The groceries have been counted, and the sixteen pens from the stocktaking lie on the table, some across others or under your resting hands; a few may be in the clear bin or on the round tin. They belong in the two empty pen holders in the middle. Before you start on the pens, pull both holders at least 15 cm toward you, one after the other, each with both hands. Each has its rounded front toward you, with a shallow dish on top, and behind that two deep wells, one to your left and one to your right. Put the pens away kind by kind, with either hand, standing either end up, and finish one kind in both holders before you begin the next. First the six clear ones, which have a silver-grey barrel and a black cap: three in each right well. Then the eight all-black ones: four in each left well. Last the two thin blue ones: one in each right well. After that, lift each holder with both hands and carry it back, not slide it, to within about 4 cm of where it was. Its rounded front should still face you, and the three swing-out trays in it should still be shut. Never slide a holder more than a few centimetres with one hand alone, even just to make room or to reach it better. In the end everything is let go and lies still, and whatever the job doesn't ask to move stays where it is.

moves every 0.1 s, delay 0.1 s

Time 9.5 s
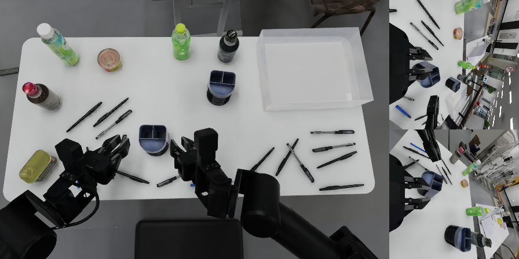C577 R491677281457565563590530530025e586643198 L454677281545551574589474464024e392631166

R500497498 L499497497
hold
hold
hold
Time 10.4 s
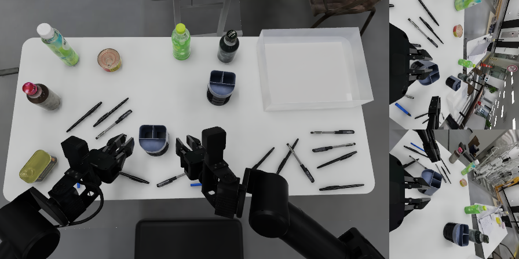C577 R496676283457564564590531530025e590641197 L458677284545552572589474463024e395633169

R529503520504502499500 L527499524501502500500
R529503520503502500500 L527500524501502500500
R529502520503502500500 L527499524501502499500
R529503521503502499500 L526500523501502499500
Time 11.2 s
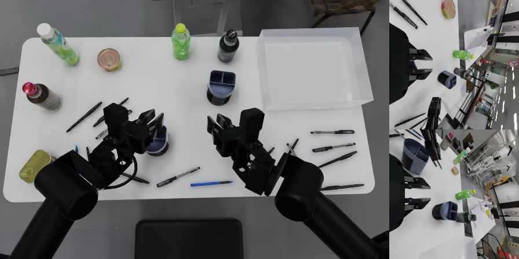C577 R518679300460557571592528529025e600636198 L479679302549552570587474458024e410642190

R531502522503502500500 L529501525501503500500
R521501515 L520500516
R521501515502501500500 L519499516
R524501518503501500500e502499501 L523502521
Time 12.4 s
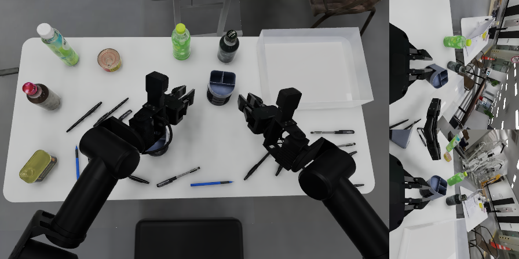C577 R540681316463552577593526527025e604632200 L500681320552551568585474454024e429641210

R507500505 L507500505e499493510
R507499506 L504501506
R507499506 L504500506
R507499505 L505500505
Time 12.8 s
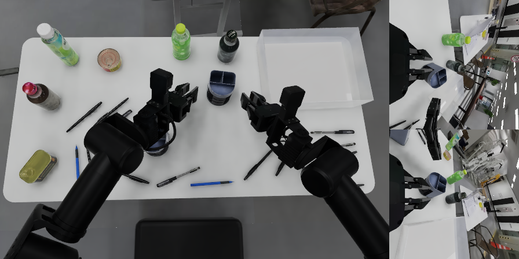C577 R543681318463552577593526527025e604632200 L502681323553551568585474454024e430639213

R505499503 L504500503
R502499502 L502500501
R501498502
R501498502
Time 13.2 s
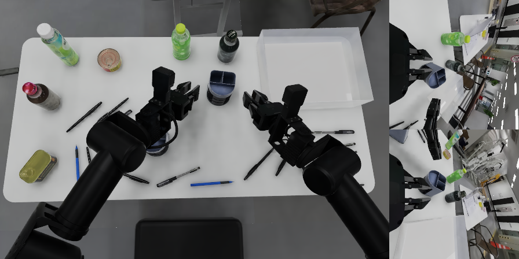C577 R545681319463552577593526527025e604631201 L503681324553551568585474454024e431639214

R500499501
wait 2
R500503505 L502503504
R499506509 L504506508
R497512516 L507512515
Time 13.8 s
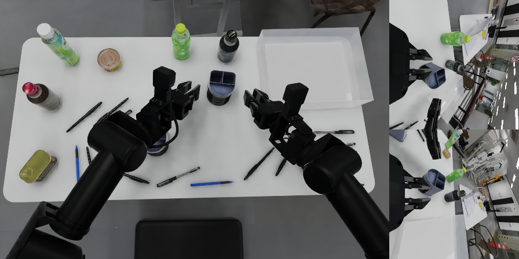C577 R545682320463552577593526527025e603632202 L504682325553551568585474453024e433638215

R496517522 L509517520
R496518524 L510518521e522484522
R494516524 L510516520e524481523
R492511518 L509511516
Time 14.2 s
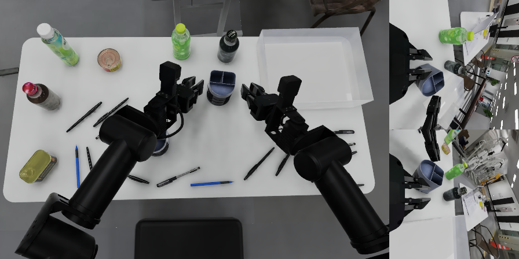C577 R545688328463552577593526527025e597633207 L507688331553550568584473454024e439635221

R490506512 L510506510
R488502506 L512502504
R486501503 L511500501
R488501502 L510500499
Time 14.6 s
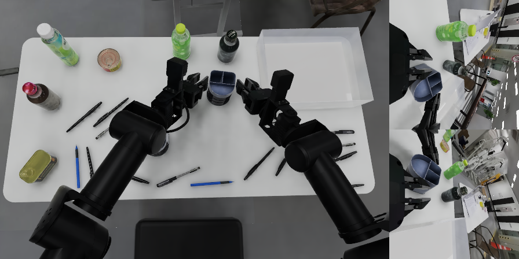C577 R541691333463552577593526527025e591634213 L511691335553551568585474453024e447631226

R490500501 L508500499
R490500497 L507499496e496497503
R490499494 L506499493e491499501
R489499483501497501500 L505498481
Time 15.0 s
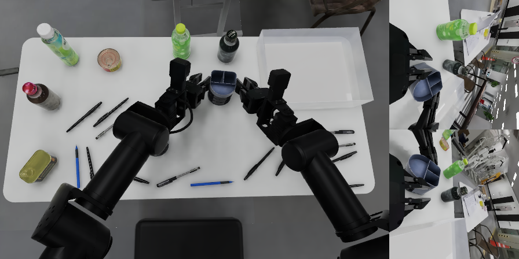C577 R540691334465552578594525525025e590634212 L512692335552551569586474455024e447631226

R491499473501496501500 L506498471500500500500
R492501465500496502500 L507500462499499499500
R492500463499496502500 L508499459499499498500
R491500462499496501500 L507499458500499498500
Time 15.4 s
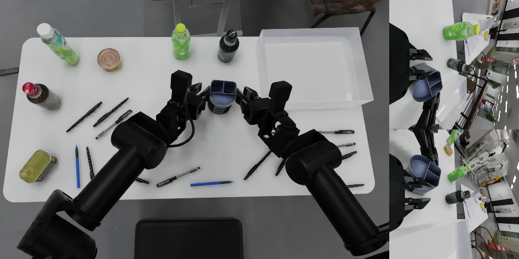C577 R540691324463552577593525529025e596635205 L512691325549552570587476457024e438636220

R491500462500496501500 L507499459500499498500
R491500462500496502500e512501472 L507500458499499498500
R491500461500495502500 L507499458499499498500
R491500461499495502500 L507500457499499498500e483508478
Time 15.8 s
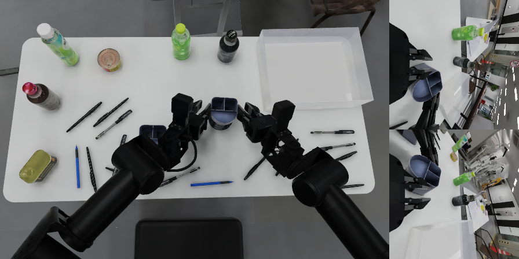C577 R541691310460551576592524532025e603634195 L513691311546552572589476461024e431642209

R492500461499496501500 L507500457499499498500e484507478
R491500463500496501500 L507499460
R491500465500496502500 L507499462500500499500
R491500475499497502500 L507499473
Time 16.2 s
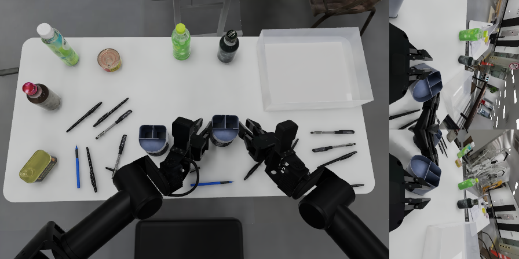C577 R541691297457551574590524536025e609632187 L513692297544552574590476464024e426645201

R492500484499497502500 L507499482
R494498492 L504498490
R497499494 L501498493
R502498496 L496498496
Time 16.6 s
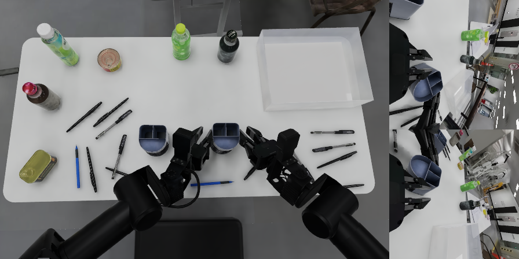C577 R541692292455552573589525537025e611630184 L513692291544551574590476464024e423645197

R508497497 L490498497
R510489492 L488489493
R510481487 L488482488
R506472481 L491472483
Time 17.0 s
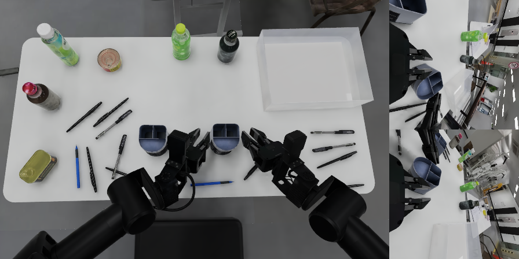C577 R544688290454551572589526538025e615626182 L511688289545551573589475463024e419644196

R505467478e520476484 L492467479
R502473481e515480487 L495472483
R501483485 L496481488
R501493492 L497492493
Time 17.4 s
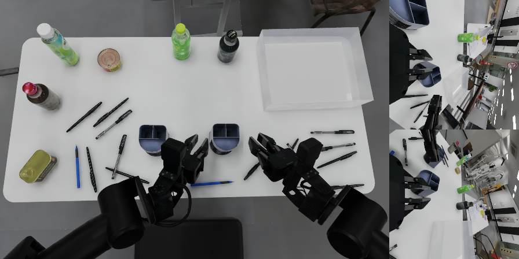C577 R546677283454551573589526538025e621618178 L509677282545551573589475463024e413643193

R500498497 L498498498e501502495
L498501499e502502496
hold
hold
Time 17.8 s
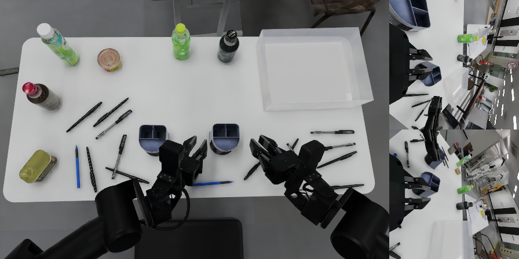C577 R546676282453551572589526539025e623616177 L508676281545551573589475463024e412643192

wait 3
R503501499498500498500 L493501500497499501500
R506503498496499496500 L487502500495499503500
R510502499494497494505 L475502502492498506506
R513502499493496492505 L468502502490498508506
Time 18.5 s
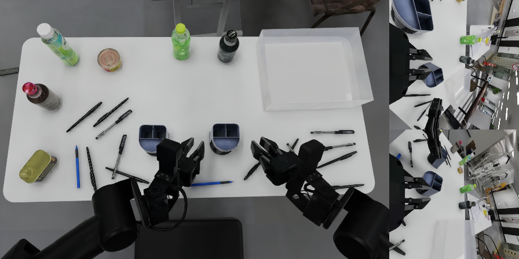C577 R548677281455556569589525538026e624615178 L504677280543557570590475465025e411642192

R516502500493496491500 L464499504490498508500
R516503499492496491500 L464500504489498508500
R517503500491496491500 L464500505490498508500
R518503501491496490500 L464501506490498508500
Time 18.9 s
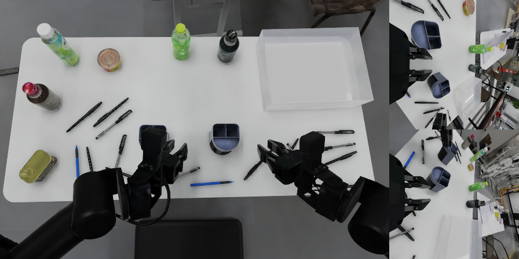C577 R553679279458568560589519541030e626610182 L493678278536571560593478471030e406638195

R518503501491496490500 L463502505489498509500
R517503500491496491500 L463501505489498509500
R518503501492496491500 L463501505490498508500
R517503501492496491500 L463501505490498508500
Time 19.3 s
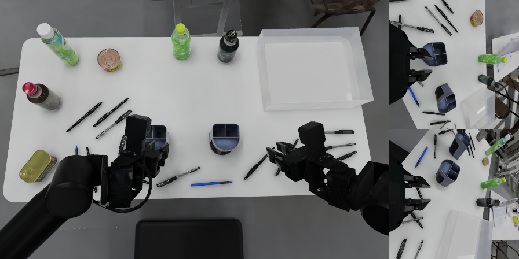C577 R561682277467583545589512544030e626608189 L477680278525586545596485476030e402632201

R516504500491496491500 L462503504489498509500
R517504500491496491500 L461503505489498509500e497489513
R523506499491496492500 L463509504490498508500
R529509497491496492500 L466513504492498506500
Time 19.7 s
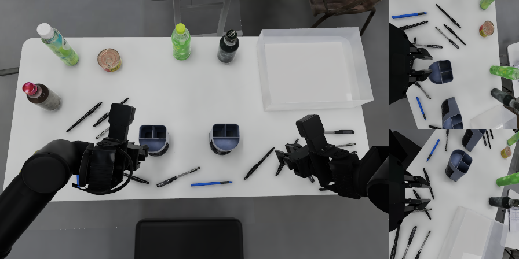C577 R569685276476592531587506549030e625608196 L462682278514594530598492480030e400627206

R531510496491496492500 L469514502493498505500
R516505499495498496500 L481508502496499503500
R513504500497499497500 L487508501497499503500
R514506497496498496500 L487510500496499503500
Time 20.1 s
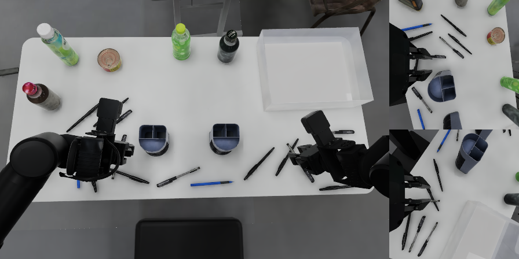C577 R579688275484596521585503552030e624607200 L452687278508597522598496482030e399625208

R516506497496498496500 L486511500496500503500
R512504498497498497500 L489509501497500502500
R510504498497499497500e501491507 L492507501
R509503498497499498500e502491507 L493505501498499501500
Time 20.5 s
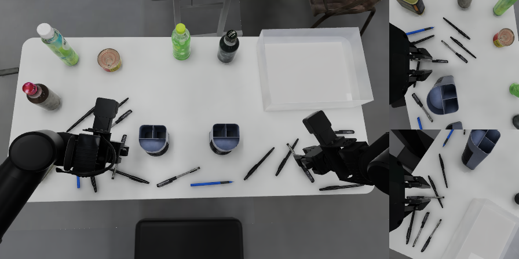C577 R584691273488598516584501554030e624606202 L448690278505598518599498483030e399624209

R510501500498499498500 L493505501
R509502500499500498500 L494505501498500502500
R508503499498500498500 L495505500e499495505
R508503498498499498500 L495504501499500501500e498494504
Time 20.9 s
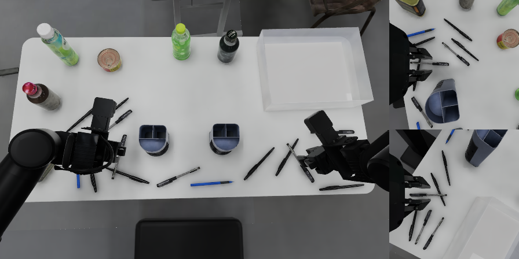C577 R588692273491599513583500555030e624604203 L445693277503599515599499483030e399624210

R504501500 L494502501
Re501494504 L497501502
Re501494503 L498500501
R503499501
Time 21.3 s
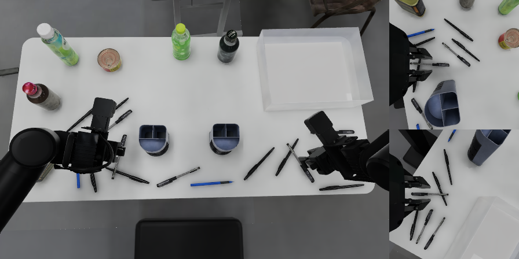C577 R589692272491599512583501556030e624603204 L444693277503599514599500483030e399623211

R502500501
hold
hold
hold
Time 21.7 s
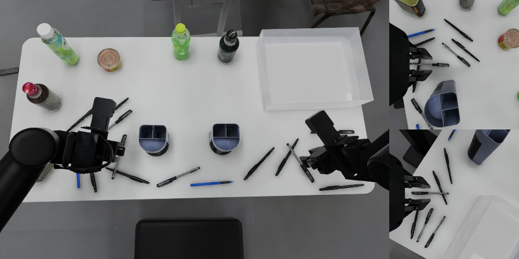C577 R589692273492599512583500556030e624603205 L444693277502599514599500483030e399623211

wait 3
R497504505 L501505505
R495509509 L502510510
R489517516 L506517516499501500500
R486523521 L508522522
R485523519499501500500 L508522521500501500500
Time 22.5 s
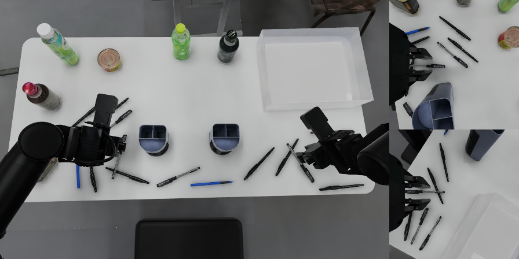C577 R588696276493599512583499556030e622605207 L444698281502599514599501483030e402623214

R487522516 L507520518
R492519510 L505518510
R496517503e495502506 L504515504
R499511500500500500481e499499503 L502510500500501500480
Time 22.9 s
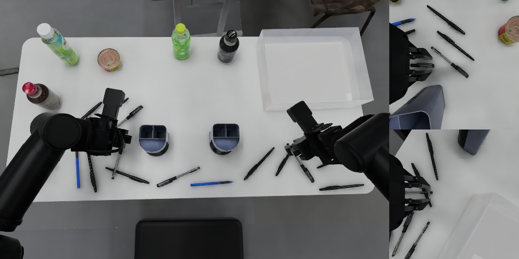C577 R583705283493599511584500555030e614611214 L446707289502599514598501482030e409624220

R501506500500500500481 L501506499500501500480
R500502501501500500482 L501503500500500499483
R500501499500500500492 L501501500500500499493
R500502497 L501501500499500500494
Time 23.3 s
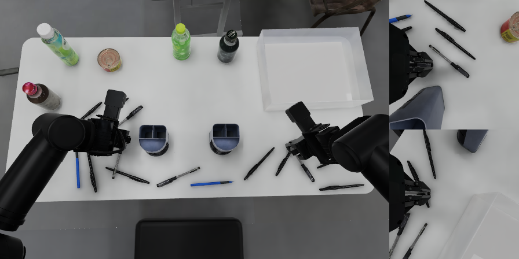C577 R583707283492599512584500555010e614611215 L446709289503599514598500481013e410624220

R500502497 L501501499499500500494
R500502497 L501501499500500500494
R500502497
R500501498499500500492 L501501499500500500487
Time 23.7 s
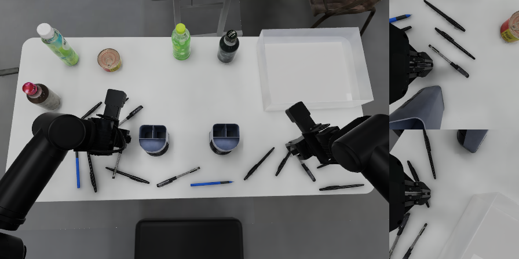C577 R583707283492599512584500555008e614611214 L446709289503599514598500481013e410624220

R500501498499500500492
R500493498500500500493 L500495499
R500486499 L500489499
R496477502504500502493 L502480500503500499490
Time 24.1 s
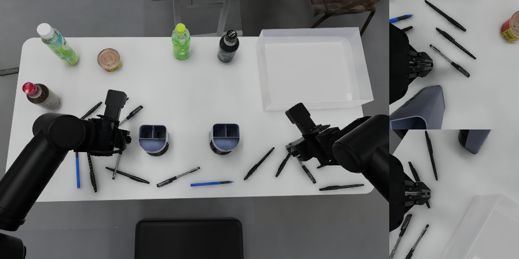C577 R583707281492599511584501555007e615610213 L446708288502599514598500481013e409624220

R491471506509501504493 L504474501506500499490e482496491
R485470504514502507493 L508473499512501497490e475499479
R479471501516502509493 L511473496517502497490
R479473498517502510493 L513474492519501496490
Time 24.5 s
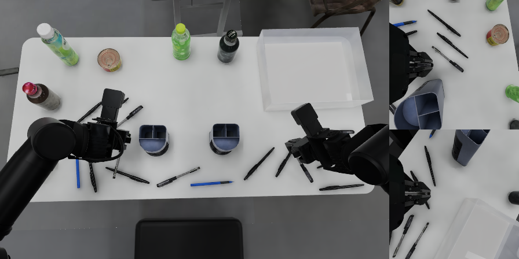C577 R579697283486597522585500553007e620607208 L448699289504597523598500481013e404623216

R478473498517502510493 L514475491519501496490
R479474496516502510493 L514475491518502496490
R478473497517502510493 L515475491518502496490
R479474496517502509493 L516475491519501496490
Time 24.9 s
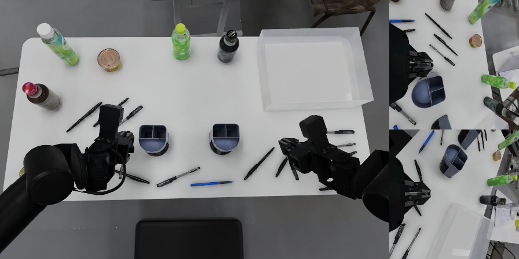C577 R569686282472585545586501551007e628601195 L454688287509587549598501480013e394624202

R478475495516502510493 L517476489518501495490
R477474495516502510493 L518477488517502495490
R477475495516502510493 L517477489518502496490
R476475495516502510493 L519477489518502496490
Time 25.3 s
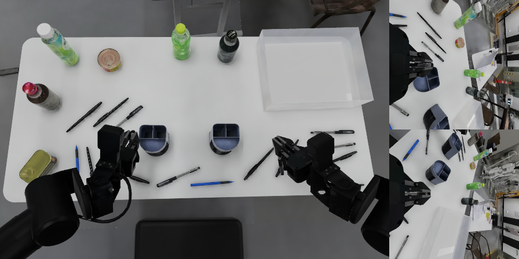C577 R559673282462563567588503548007e631595188 L461676285513566574598503480013e390625191

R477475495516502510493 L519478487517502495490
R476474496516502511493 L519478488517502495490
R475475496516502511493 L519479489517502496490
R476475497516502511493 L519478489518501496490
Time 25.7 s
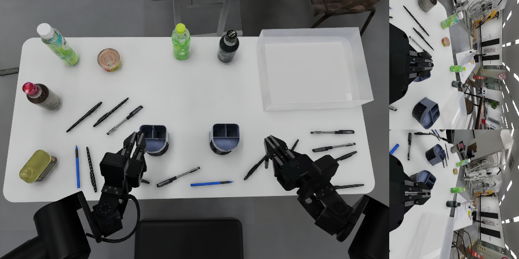C577 R550662280456539581589505546007e631598185 L467665282518542589598504479013e389627183

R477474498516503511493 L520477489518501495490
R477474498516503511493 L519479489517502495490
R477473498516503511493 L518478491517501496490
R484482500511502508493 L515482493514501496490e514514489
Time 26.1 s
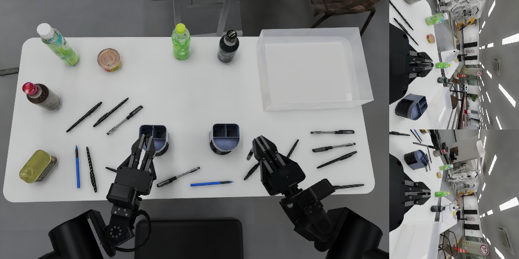C577 R540651278454512588589508545007e627609182 L475655279521515597597506478013e392631179

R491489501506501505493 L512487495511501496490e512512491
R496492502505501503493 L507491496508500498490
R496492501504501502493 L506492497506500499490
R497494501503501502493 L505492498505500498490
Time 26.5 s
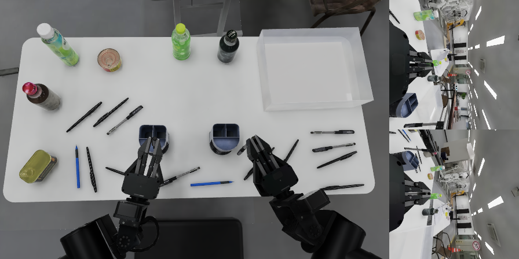C577 R536647278455501589589510545007e623615181 L479649277522499598597506478013e396635177

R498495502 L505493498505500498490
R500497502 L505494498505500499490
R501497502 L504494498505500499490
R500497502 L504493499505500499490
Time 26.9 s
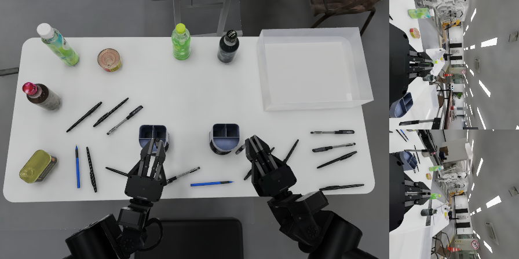C577 R535646278455499590589510544007e622617181 L481647276522492597597506478013e398636176

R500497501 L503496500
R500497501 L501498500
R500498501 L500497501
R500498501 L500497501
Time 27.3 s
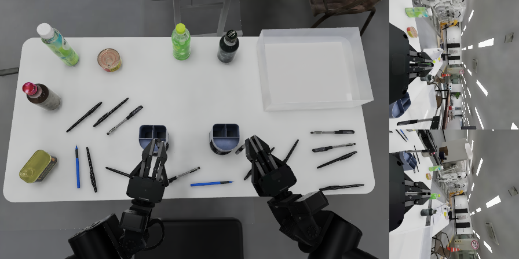C577 R535646278456498590589510544007e622617181 L482646275522489597597506479013e399637176

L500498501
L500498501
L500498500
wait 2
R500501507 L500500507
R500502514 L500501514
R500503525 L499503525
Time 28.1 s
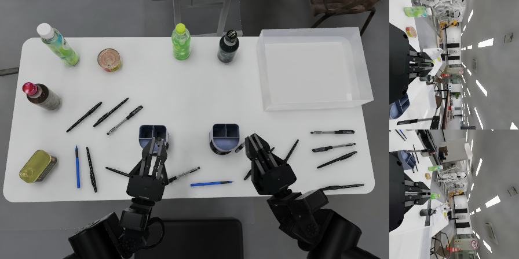C577 R535646280456498590589511544007e622618182 L482646277522488597597506479013e400638177

R499503532 L499503532
R499503533 L498503533
R499504531 L499503531
R500511519 L499510519
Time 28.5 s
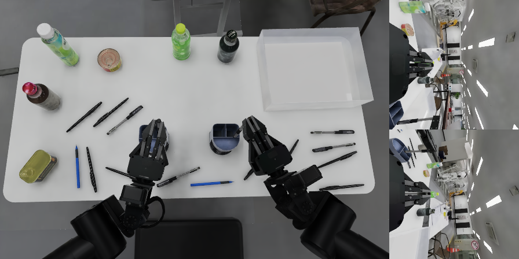C577 R534647290455498590589510544007e618622186 L481647287522488597597506478013e403639182

R500517509 L499516509
R499526501 L499526502
R499530499 L500530499
R501532499 L502531499
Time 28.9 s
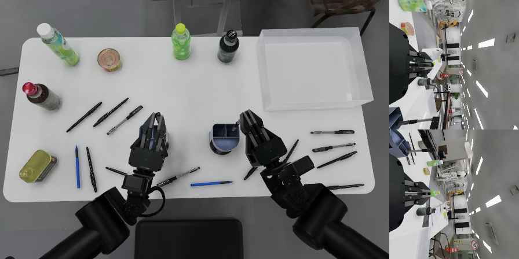C577 R534654295456497590589510544007e613627188 L480654293522487597598506479013e408642184

R502531501 L504530501e518510495
R504528502 L505527503e519510496
R504526503 L504525504
R502521501499500500514e487511496 L502519502499500500506
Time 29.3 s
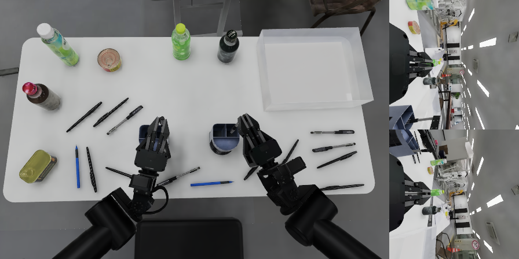C577 R535664296456497590589510544007e608632188 L482665293522488597597506479013e414645184

R500517499e489510496 L500515500
R501510499499501500520 L500508499500501500517
R501506499500500499512 L501504500500501500517
R501499497500500500507 L500498497500500500512
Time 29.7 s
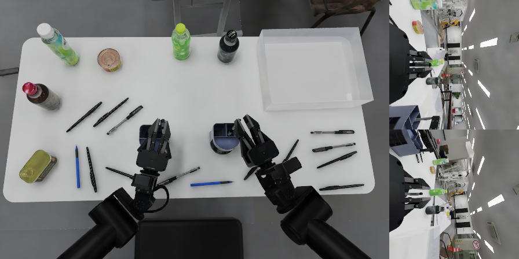C577 R535669296456498590589510544025e605635187 L482669294522488597597506478021e416646184

R503496494 L499494493
R507490488499499499500 L499489485498501501500
R511486484498498497500 L498487480497501502500
R516491488496495493500 L505493474494503505500
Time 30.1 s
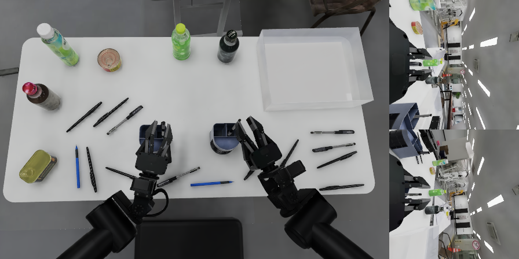C577 R536667294455498589589510545029e607633186 L482666291522489597597506478028e414645182

R519499492495493489500 L512503471490505508500
R522504495494492486500 L515512471488506509500
R522506496494490486500 L514518473487507509500
R523506497494490486500 L512523477487507510500
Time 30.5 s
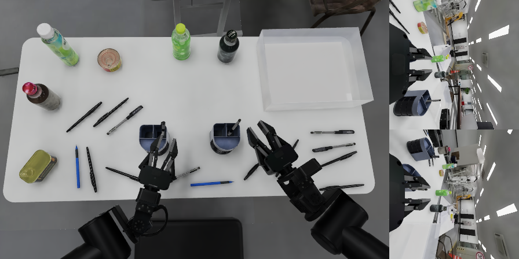C577 R544666290447512584584500554029e620620185 L486667280529506595595514470028e405641178

R523508498494491486500 L511524480488507510500e494497496
R522507498494491486500 L510522483488506510500e497498498
R523507498493491486500 L508520484487506510500
R523506498494491486500 L508517486487506510500
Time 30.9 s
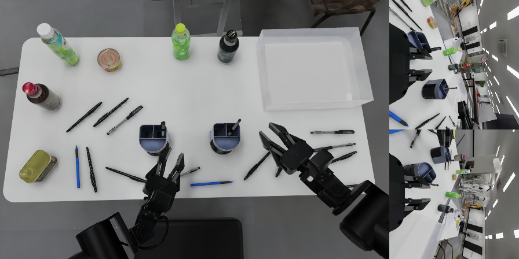C577 R553670289440531574575489565029e626608187 L491678272535529589589520459028e402639177

R523506499494490486500 L507514489488506510500
R523507498494490486500 L507511491488507509500
R524506500494491485500 L506510492488507509500
R524508499494491485500 L505507494489506510500
